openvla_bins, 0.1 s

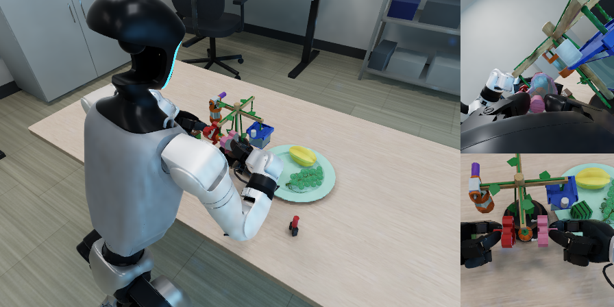R 11 -26 843, -61 -66 43, 48 12 87, 13, tips -32 76 131, -33 95 124, -59 42 53. L -69 -72 893, 84 20 -50, 47 16 86, 13, tips 23 74 117, 24 95 119, 54 44 49. Camera 694, 0 -73 -68

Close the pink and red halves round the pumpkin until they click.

125 126 129 127 128 127 0 128 128 128 128 128 128 128 128 128 131 130 127 128 128 130 0 128 128 128 128 128 128 128 128 128
